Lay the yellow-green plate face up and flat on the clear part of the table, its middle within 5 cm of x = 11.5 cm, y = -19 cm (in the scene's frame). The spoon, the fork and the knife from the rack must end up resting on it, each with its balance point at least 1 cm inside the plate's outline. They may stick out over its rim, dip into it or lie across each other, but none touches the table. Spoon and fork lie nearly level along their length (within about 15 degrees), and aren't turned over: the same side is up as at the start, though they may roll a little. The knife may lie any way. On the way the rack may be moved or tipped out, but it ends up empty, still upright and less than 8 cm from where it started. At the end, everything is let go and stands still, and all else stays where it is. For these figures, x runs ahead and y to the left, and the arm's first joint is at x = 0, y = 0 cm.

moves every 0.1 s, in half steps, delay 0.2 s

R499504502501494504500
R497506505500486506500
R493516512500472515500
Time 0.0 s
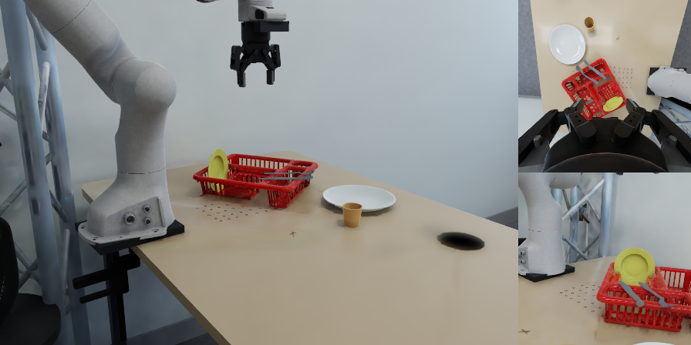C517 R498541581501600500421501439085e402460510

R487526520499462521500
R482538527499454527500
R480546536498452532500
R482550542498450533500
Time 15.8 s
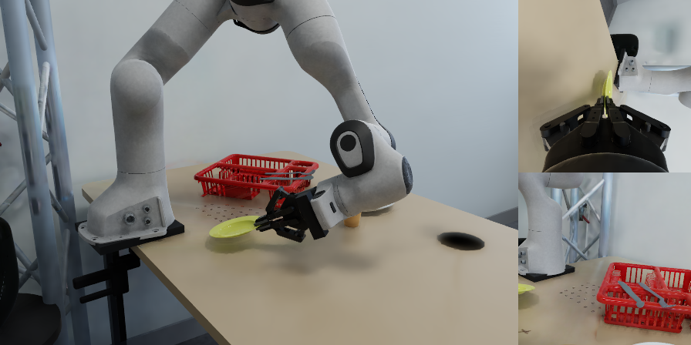C517 R501607505418546535457411516004e499487537

R495516487496500499518
R495514487496500499507
R495512487
R495512487
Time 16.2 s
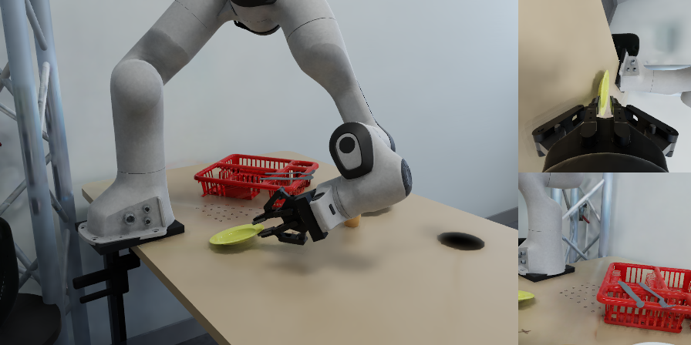C517 R500608505418546535457411517022e499487537

R495512487
R495512489
R496508491
R497504497
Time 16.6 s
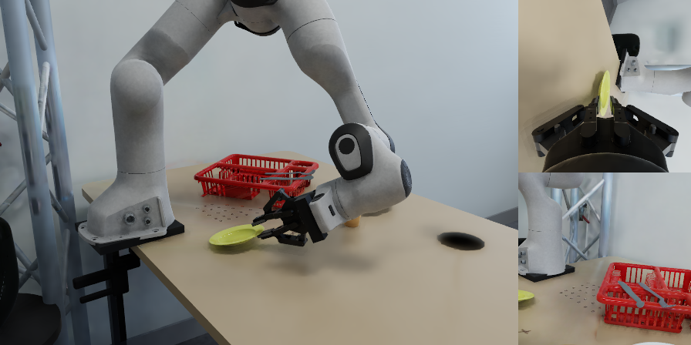C517 R500609504419546535457411518022e499488537

hold
hold
hold
hold
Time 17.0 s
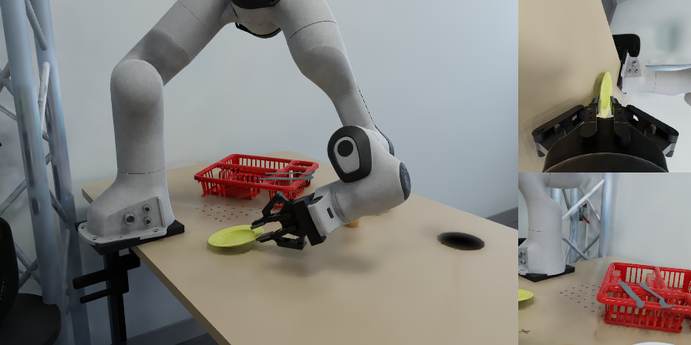C517 R500610503419547535457412519022e500489537

R507498496
R514498492
R528494487
R539492482
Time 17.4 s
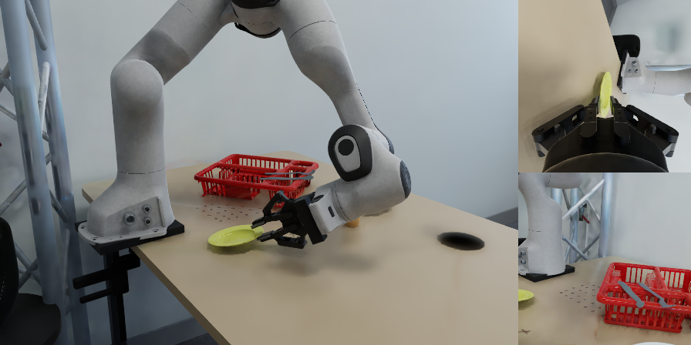C517 R500609503418547534457412519022e500489538

R539460482
R533430483
R525400492506494500500
R520378499510486497500
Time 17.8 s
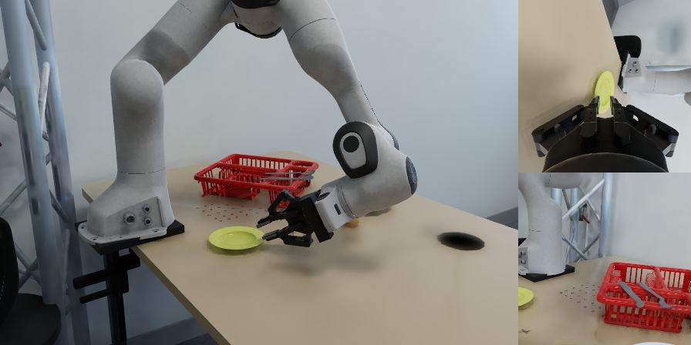C517 R504608502419548534456412519022e499488538

R523374517515472494506
R527376534520460491506
R531402550524452488505
R532428558526448489500
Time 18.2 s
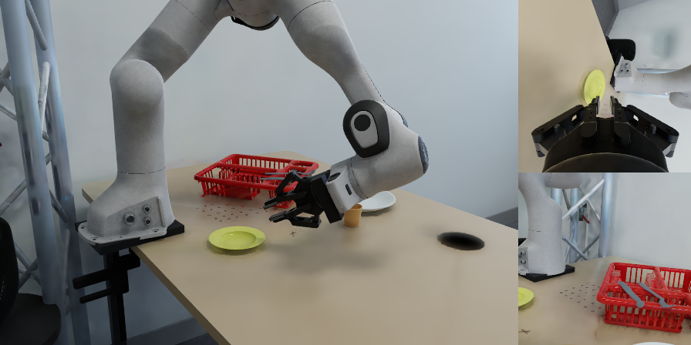C517 R507596503418547531454412512025e496483538

R528454561526446489500
R524470560527446491500
R523478556524446490500
R526480553524448488500
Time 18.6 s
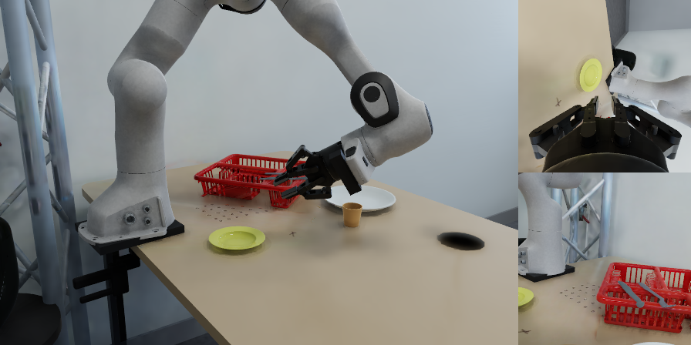C517 R513587513415550518448415488028e489476542

R526480553523448486500
R525478556525448485500
R523476558525446485500
R521474559525446483500
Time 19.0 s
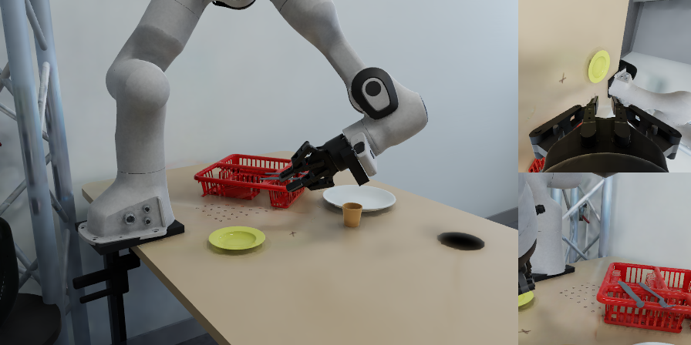C517 R516588524415552504450421464028e487475546

R516476562525446483500
R512476563525448483500
R508476562525448483500
R506476563525448483500
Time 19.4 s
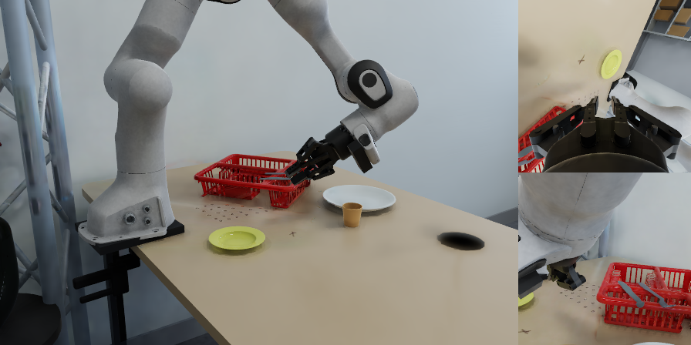C517 R520588535419558490457431442028e483472550

R503476561525448483500
R502476564525448483500
R500474564526448481500
R498474565526446481500
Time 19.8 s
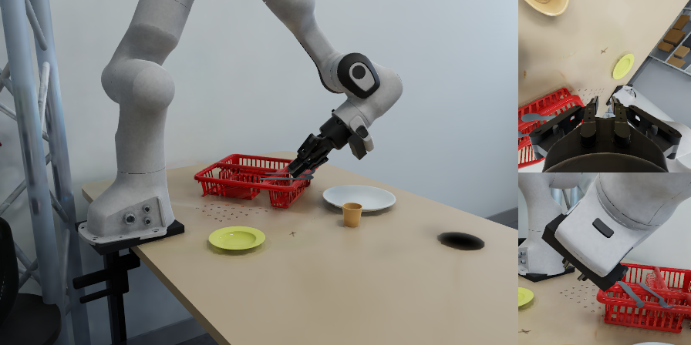C517 R521588546425564481468441426028e478470552

R496474565526446481500
R492474564524448481500
R490474565524448481500
R490474565524448481500
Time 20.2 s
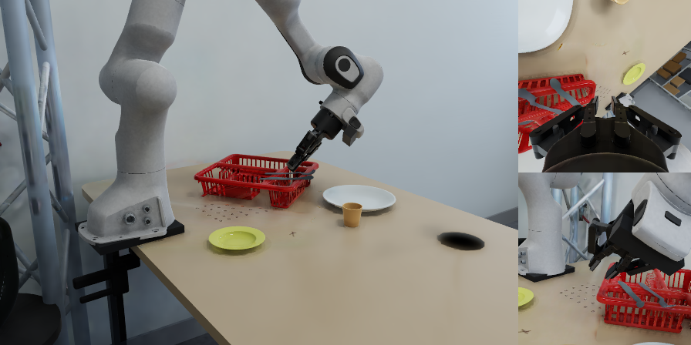C517 R520588560437573473488456411028e472466553

R486474566526448481500
R486474566526448479500
R482472565526448479500
R480472565526448479500
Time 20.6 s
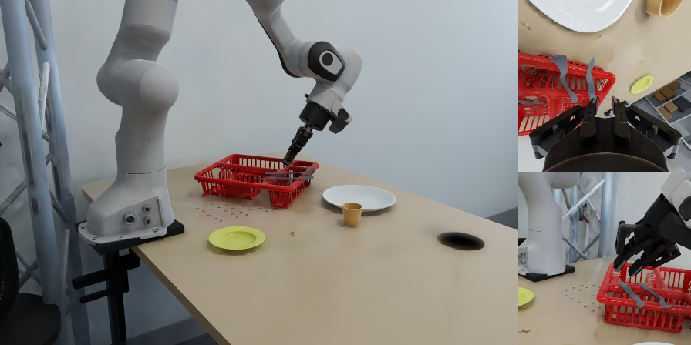C517 R518589573448580470508470405028e466462553

R476470566526448479500
R473472565526448479500
R471472565526448479500
R469472564526448479500
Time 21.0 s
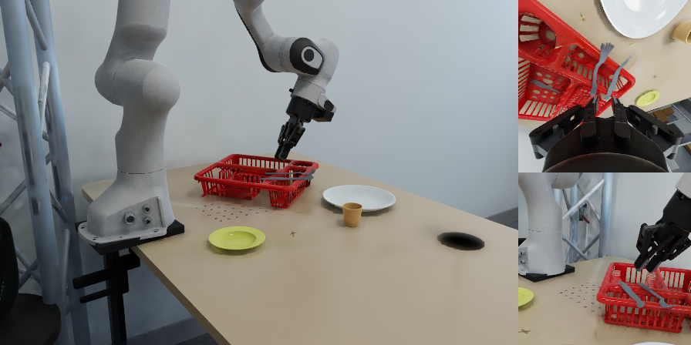C517 R514589586461588471530482406028e459459552

R467472562526448479500
R465470563526448479500
R462474561526448479500
R458476562527448478500
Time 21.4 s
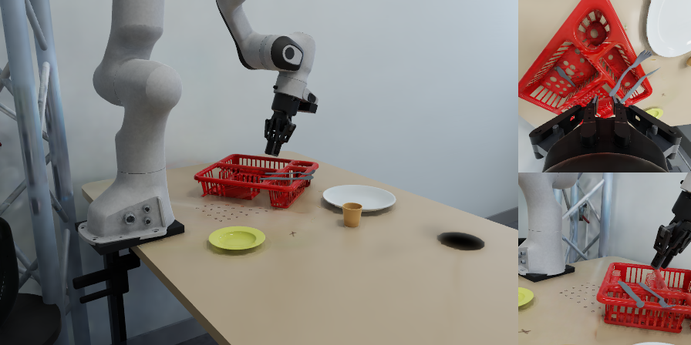C517 R508589598474593476551493415028e453457551

R457482559526450479500
R460486552524456479500
R467486540520464482500
R473484532519468485500
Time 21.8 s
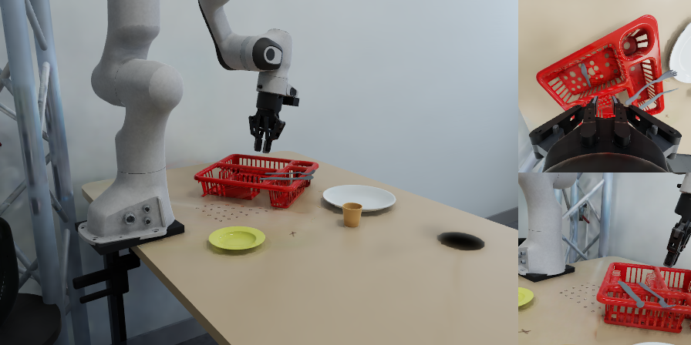C517 R501590609485598484571499429028e448455549

R479482524517472485500
R485480521515476488500
R486478518513480488500
R489478515512484491500
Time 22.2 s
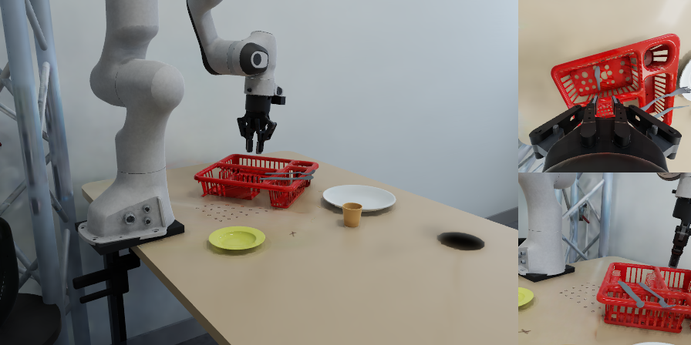C517 R496593615492599490581501441028e445455549

R491476513510488491500
R491476513510486491500
R489476515512484491500
R489476515512484491500
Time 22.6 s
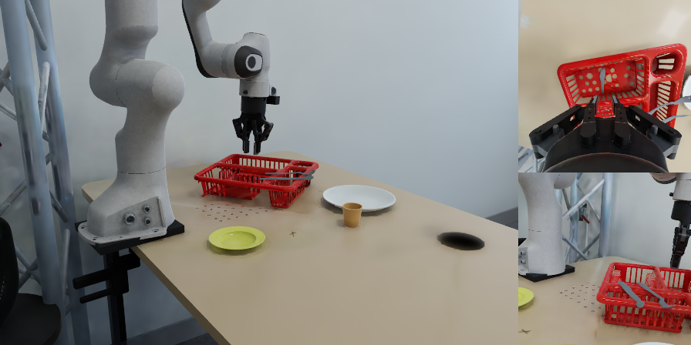C517 R494594617495600494585501448028e445455549

R492474510511488493500
R495472505509494494500
R499470502507496494500
R501470504507498494500
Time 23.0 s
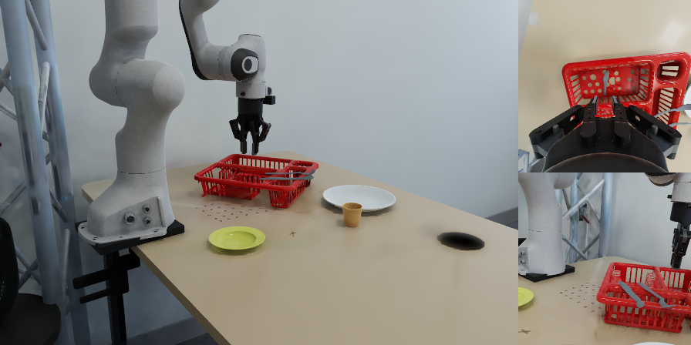C517 R492595619497600497589501454028e444454549

R501470504505498495500
R501470504505500497500
R501472502505500497500
R501480498
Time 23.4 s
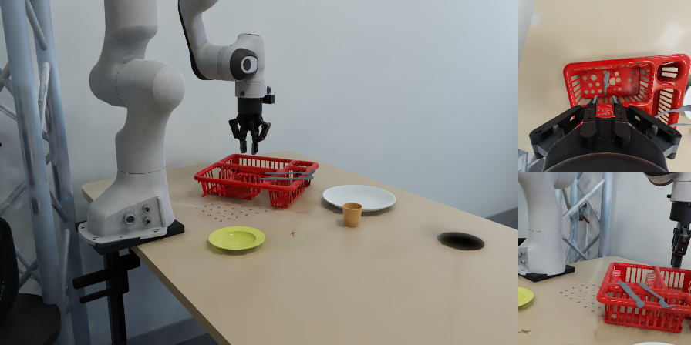C517 R492594619498600498589501455028e443454548

R502490493
R502498493
R501504498
R501506502
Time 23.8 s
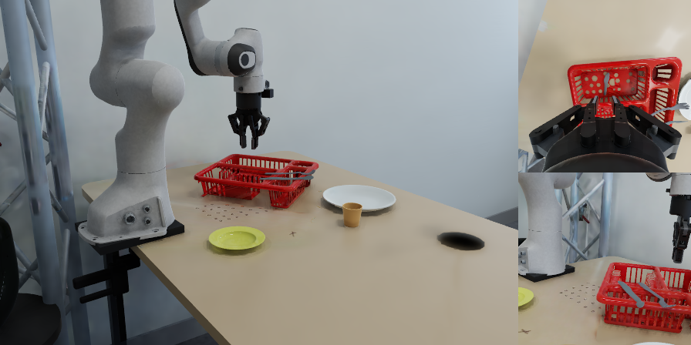C517 R492590619500600500589500455028e441453545

R501506504
R501506504
R501506504
R501506504
R501506504
R501506504
R501506504
R503522503498504501500
R505538503498508501500
R505564505500508500500
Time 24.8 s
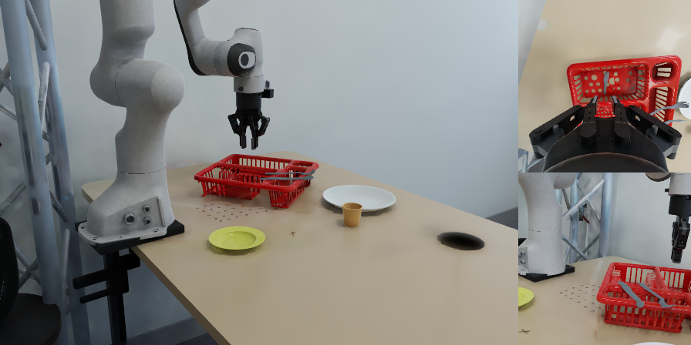C517 R492590619499600500589501455028e441453545

R508586506500510500500
R507586504500508500500
R505586503499506498500
R507576504
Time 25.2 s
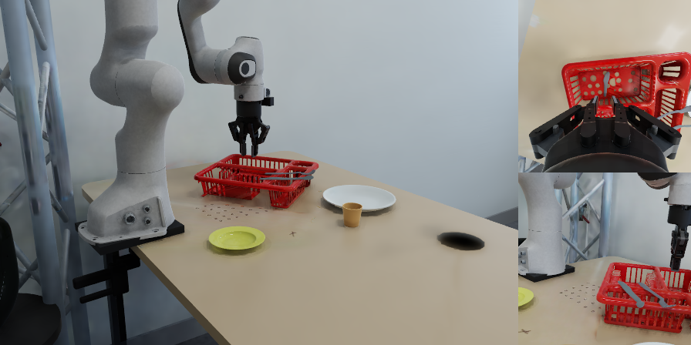C517 R492598619499600500588501453028e445455550

R508562506
R510550506
R510540508
R513532509
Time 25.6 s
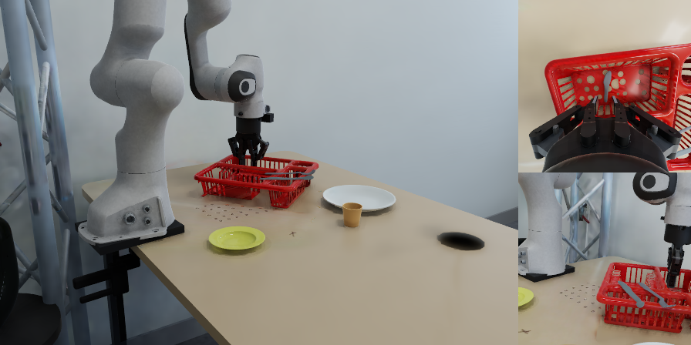C517 R491609618498600500588502452028e451459558

R513526509
R515522509
R514520507
R514516507
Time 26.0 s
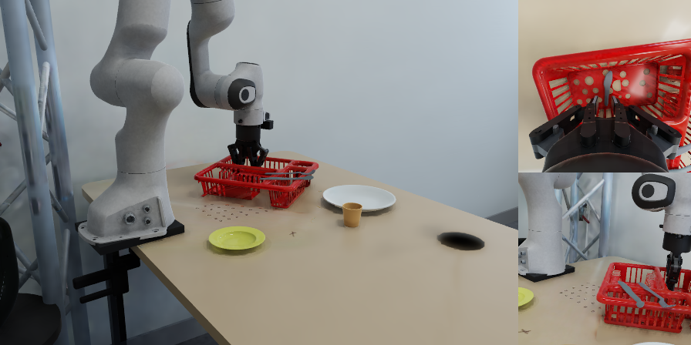C517 R491614618497600500588502452028e454461562

R514514507
R514512507
R514510507
R514508507
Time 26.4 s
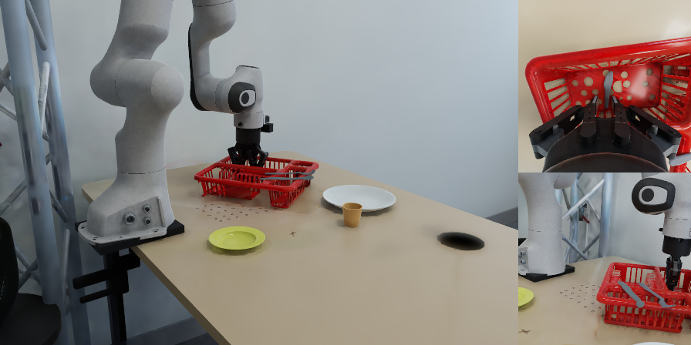C517 R491616618497600500588502452028e456462563

R514508507
R514506505
R514504505
R514504505
